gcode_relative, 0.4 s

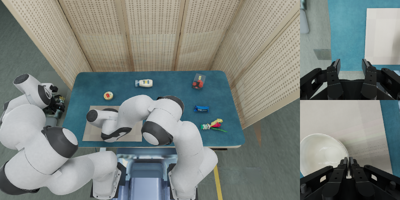R 304 261 84, 20 -5 -98, -95 24 -20, 4. L 333 558 270, 0 0 -100, 1 -100 0, 45. Camera -92 -49 1166, 50 2 -87, 3 -100 -1

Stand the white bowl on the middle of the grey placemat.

T1 G91 G1 X-1.8 Y5.5 Z-12.4 A0.0 B0.0 C0.0 S0.0
T2 G91 G1 X0.0 Y0.0 Z0.0 A0.0 B0.0 C0.0 S44.5
